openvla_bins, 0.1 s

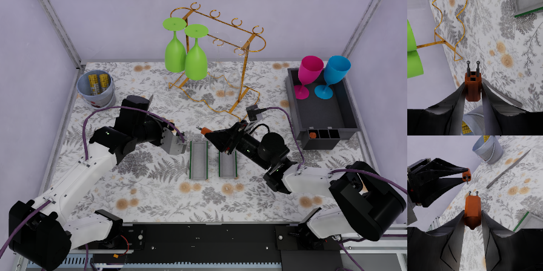R 23 -5 865, -78 -56 27, 43 -18 88, 20. L -126 -39 900, 54 -14 83, -24 92 31, 20. Camera 945, -1 -50 -86

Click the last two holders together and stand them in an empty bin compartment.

122 129 128 128 128 127 0 128 128 128 129 129 130 0
